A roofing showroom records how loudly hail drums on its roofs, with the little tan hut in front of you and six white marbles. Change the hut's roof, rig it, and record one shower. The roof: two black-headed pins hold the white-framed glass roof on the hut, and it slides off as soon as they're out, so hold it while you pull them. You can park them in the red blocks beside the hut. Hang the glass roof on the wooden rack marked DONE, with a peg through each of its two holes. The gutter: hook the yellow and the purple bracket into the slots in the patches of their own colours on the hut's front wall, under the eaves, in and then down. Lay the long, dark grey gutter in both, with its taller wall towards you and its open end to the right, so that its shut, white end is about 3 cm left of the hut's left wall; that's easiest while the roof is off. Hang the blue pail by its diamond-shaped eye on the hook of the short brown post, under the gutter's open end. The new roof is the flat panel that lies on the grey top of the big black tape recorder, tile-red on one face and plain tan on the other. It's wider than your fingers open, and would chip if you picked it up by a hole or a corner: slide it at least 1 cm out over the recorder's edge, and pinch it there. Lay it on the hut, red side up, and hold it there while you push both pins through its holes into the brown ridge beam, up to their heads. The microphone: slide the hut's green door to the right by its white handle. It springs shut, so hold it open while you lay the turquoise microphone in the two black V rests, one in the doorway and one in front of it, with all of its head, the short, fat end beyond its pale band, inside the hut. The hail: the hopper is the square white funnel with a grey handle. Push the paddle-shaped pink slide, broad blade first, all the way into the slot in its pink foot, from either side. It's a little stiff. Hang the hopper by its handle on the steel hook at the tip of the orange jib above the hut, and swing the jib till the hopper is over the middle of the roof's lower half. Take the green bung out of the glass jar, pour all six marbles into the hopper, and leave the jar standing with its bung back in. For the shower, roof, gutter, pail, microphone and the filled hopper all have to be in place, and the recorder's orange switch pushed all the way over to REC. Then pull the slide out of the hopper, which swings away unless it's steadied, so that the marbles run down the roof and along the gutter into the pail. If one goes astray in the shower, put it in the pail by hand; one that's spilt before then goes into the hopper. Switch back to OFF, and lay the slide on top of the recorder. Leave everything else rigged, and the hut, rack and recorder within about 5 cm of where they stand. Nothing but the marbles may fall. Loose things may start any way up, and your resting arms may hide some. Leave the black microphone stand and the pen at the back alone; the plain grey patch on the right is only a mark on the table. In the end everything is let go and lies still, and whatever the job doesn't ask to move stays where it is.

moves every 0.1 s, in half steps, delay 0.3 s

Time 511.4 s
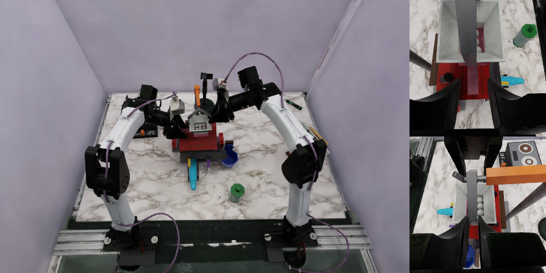C557 R508667383408538490492505600012 L487686379591541504508493401042

L494498500504498504500
L496498498504498504500
L496498498502498506500
L496498498502498506500
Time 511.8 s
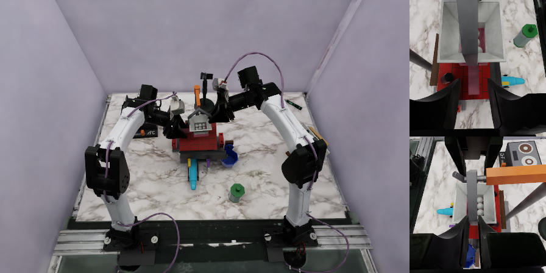C557 R508667383408538491492505600012 L487686380591541504508493401042

L496498498504498504500
L496498498504498504500
L496498498504498504500
L496498498504498504500
L496498498504498504500
L496498498504498504500
L496498498
L497496500
hold
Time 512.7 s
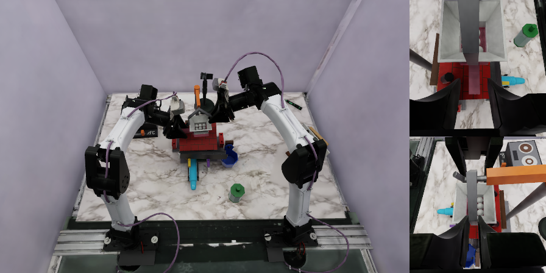C557 R508667383408538490492505600012 L487687380591542505508493401042

hold
hold
hold
R500504500 L500498500500500500488
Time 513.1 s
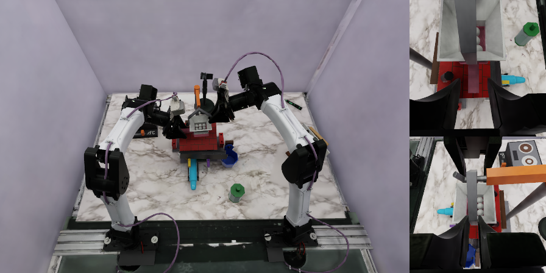C557 R508667383408538490492505600012 L487686379590543505509494401042

R500506500 L500498500500500500488
R500506500 L500498500500500500475
R500506500 L500498500500500500483
R500506500 L500498500500500500489
R500506500
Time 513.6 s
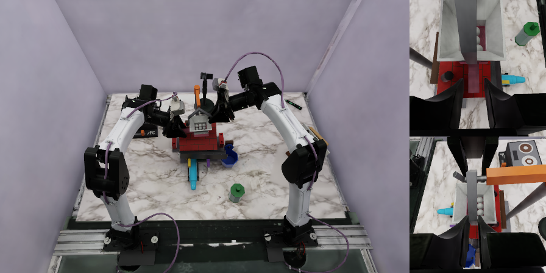C557 R508667383408538490492505600012 L487686379590543506509494401029

R500506500
R500506500
R500504500 L501498499500500500484
R500504500 L501496499500500500484
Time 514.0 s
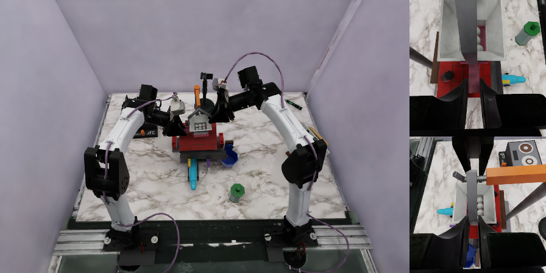C557 R508667383408538490492505600012 L487687380590544506509494401016

R500504500 L501496499500500500485
R500504500
R500504500
R500504500
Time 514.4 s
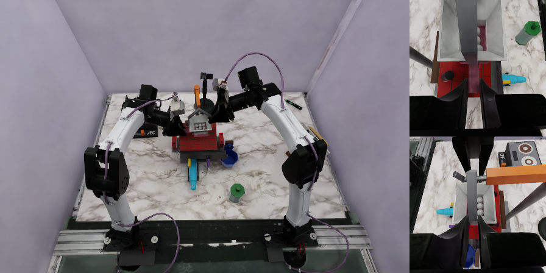C557 R508667383408537491492505600012 L486687380590544506509495401016

R500504500
R500504500
R500504500
R500504500
R500504500
R500504500
R501504499
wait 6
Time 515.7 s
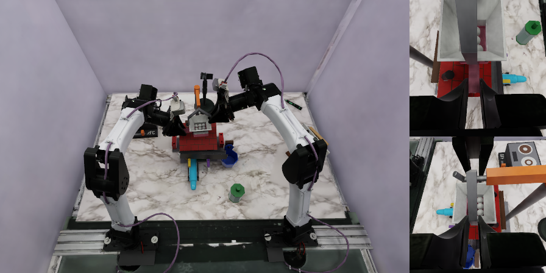C557 R508667383408537491492504600012 L486687380589544506510495401016

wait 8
L488500495499502496490
L474504488496504496490
L464504486496504496490
R501502501 L457506487495504494490
R502502506 L452508491496502493490
R504502507 L449510494496502493490
R504502507 L452512494498502494490
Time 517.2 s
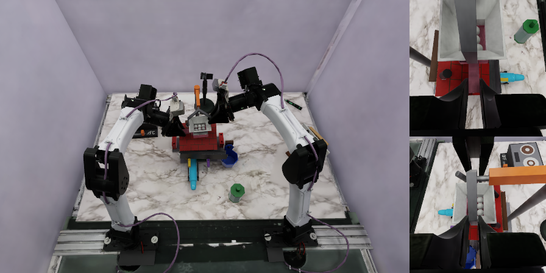C557 R507667382407536489491506599012 L485686378589545505508494401016

R504502507 L452514497
R504504507 L454516496496502496490
R504504507 L455516497496502496490
R504502507 L466516498496502496490
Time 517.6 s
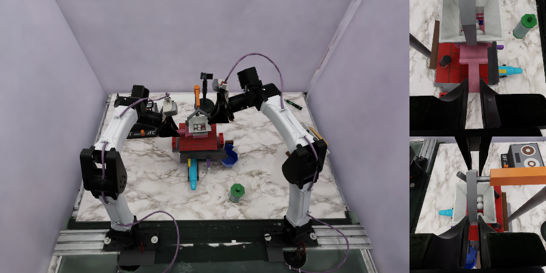C557 R507667382407536489490506599012 L479686377589545505509494401016

R502502506 L469516498498502494490
R502502506 L472516498498502494490
R502502506 L470516500496502496490
R502502506 L474516501495502494490
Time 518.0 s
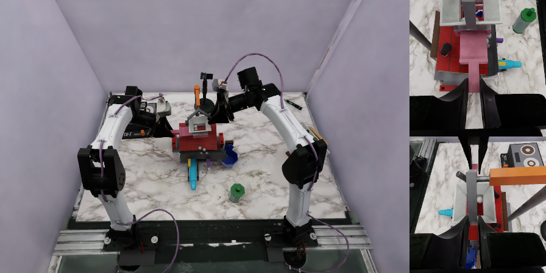C557 R507667382407536489490506599012 L474686377589546505509495401016

R502502506 L476514506498500494490
R502502506 L473512508
R502502506 L471512512500498494490
R501502504 L472514511
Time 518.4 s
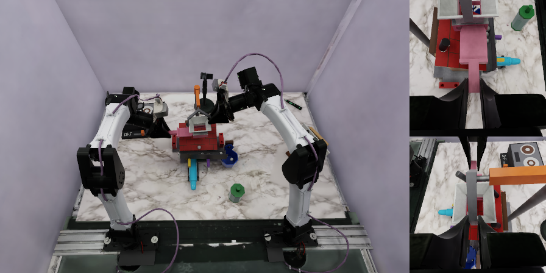C557 R507668382408537489491506599012 L471686376589546504508495400016

R501502504 L478524509
R501502504 L481530506494498500490
R502502506 L484532506493498498490
R502502506 L484532506493498498490
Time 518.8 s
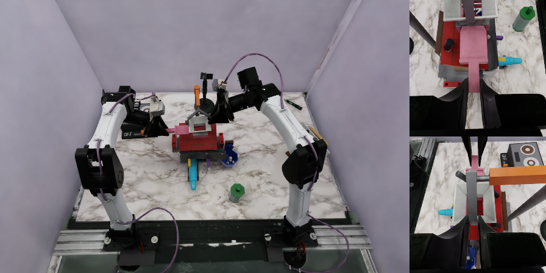C557 R507668382408537489491506599012 L469683377590544506508498400016

R501502504 L484532506493498498490
R501502504 L484532506493498498490
R501502504 L484532506494498500490
R501502504 L484532506494498500490
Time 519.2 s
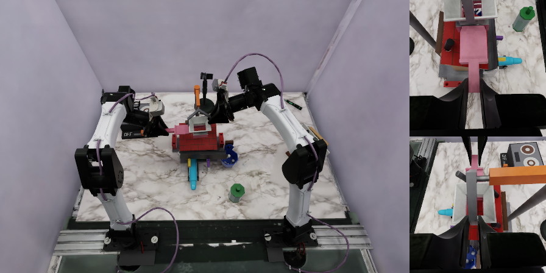C557 R507668382408537489491506599012 L469683377590544506508498400016

R501502504 L486532505493498501490
R501502504 L487530503492500499490
R501502504 L490530504492500499490
R501502504 L489528502492500499490
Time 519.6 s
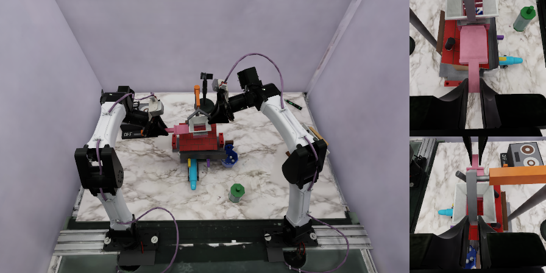C557 R507668382408537489491506599012 L469683377590543507508498400016

R501502504 L489524502
R501502504 L489520502
R501502504 L489520502
R501502504 L490518504
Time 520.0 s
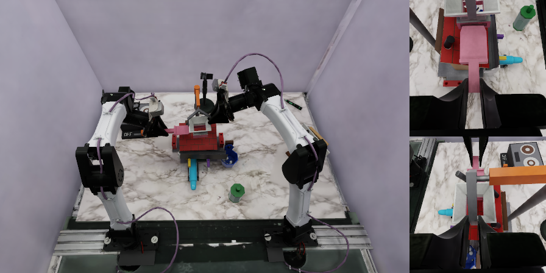C557 R507668382408537489491506599012 L469685377590543506508497400016

R501502504 L490518504
R501502504 L489520502
R501502504 L489520502
L489520502
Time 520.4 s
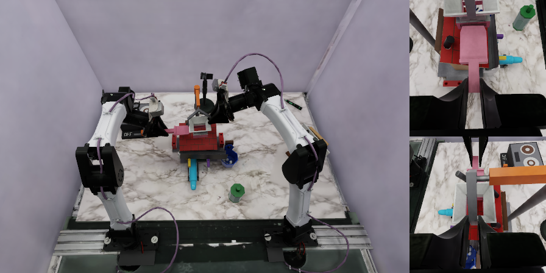C557 R507668382408537489491505599012 L469685377590543506508497400016

L490518504
L490520504
L490518504
L493514501
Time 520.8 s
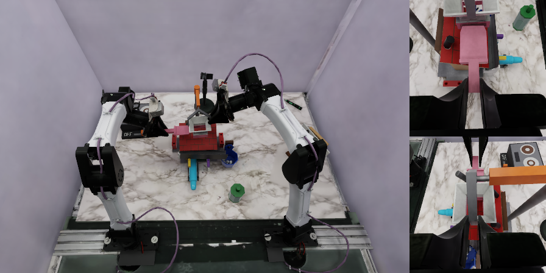C557 R507668382408537489491505599012 L469685377590543506508497400016

L493512501
L493512501
L493512501
L493512501
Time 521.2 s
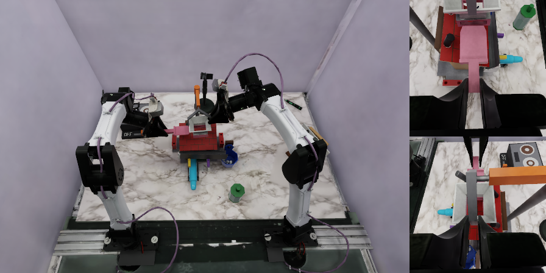C557 R507668382408537490491505599012 L468685378590543505508496400016

L493512501
L494512502
L497508500
L499506499
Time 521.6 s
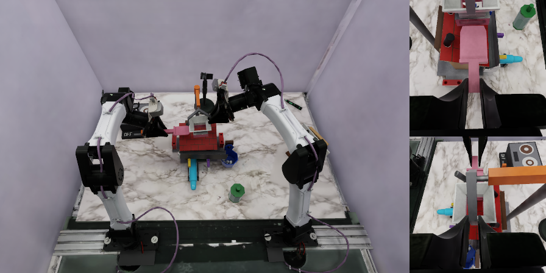C557 R508667382408537490491504599012 L468686378590543505508496400016

L500502497
hold
R500500500500500500519 L476498503500486500490
R500498500500500500519 L450494507497472500490
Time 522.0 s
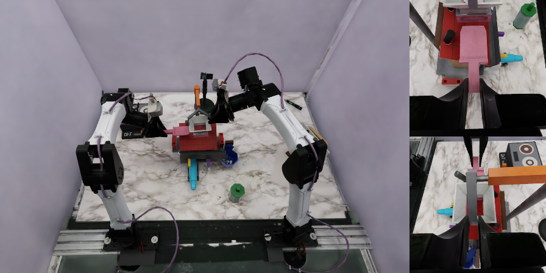C557 R508667382408537490491504600012 L467687378590543505508495400016

R500490497497498500537 L425490518500458503490
R501476492497496503522 L415476530505452506490
R498472491500494506515 L440470529508464506490
R519464488501498507508 L452486542508460509490
R540460491504500507507 L455510555502454511490
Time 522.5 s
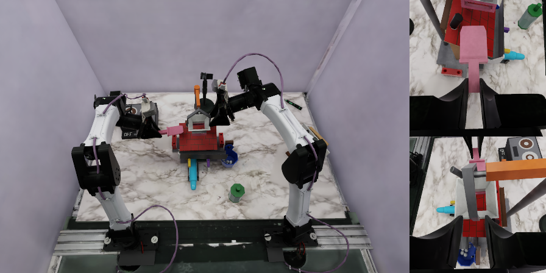C557 R508669383409540491493506600042 L459688379589543515521491403016

R557466495504504507512 L448524565501444513490
R567468494504506507508 L439520576503438516490
R569466490511512506511 L431516582505434517490
R570466483520516504506 L428514585506432516490
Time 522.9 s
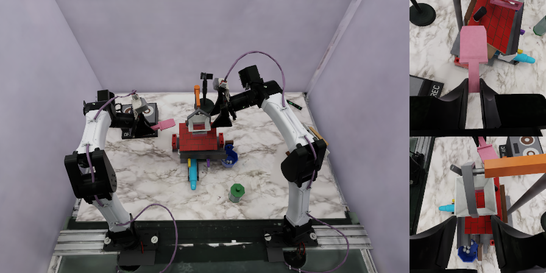C557 R511668383409542492495509600057 L453688383584544531538491408016

R571472472521520503509 L428516585506432516490
R571470469524522503506 L428518582503430516490
R570478468521522503509 L428520582503430516490
R569486466517522501505 L430524583503432516490
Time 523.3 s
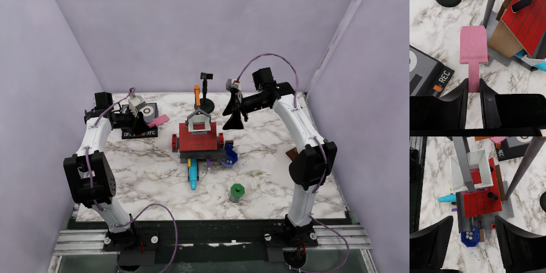C557 R523670383411545499505511599069 L446694391572549549561489421016

R567494467514520501508 L431528582502432514490
R567498465513520502506 L431534582502432514490
R559496461513518502509 L431522588505430514490
R552494456512514505505 L430502593510430515490
